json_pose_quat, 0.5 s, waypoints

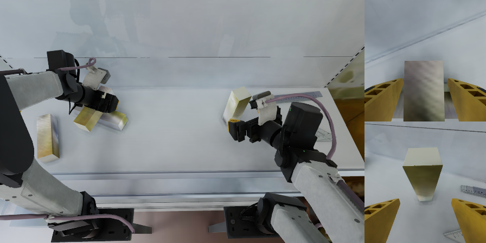R 284 -212 106, 79 33 -51, 38 -92 0, 94. L 390 266 56, 46 -19 -87, -38 -93 1, 81. Camera -28 -2 620, 50 -2 -87, -2 -100 1
{"right": {"position": [0.284, -0.212, 0.106], "rotation": [0.096, -0.853, -0.170, -0.485], "gripper": 0.094}, "left": {"position": [0.390, 0.266, 0.056], "rotation": [0.052, 0.949, -0.185, 0.251], "gripper": 0.081}}

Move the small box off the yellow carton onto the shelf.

{"right": {"rotation": [0.096, -0.852, -0.170, -0.486]}, "left": {"position": [0.390, 0.267, 0.057], "rotation": [0.052, 0.949, -0.184, 0.252], "gripper": 0.063}}
